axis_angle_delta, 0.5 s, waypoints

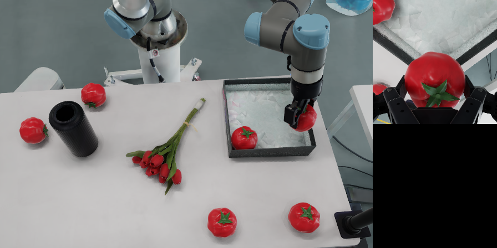R 268 608 149, 9 25 -97, -95 33 0, 79. Camera 834 496 973, -44 -19 -88, -41 91 1

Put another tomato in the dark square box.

position: 0.2 0.6 -5.2; rotation: -0.69 0.67 0.27 0.2; gripper: 4.0
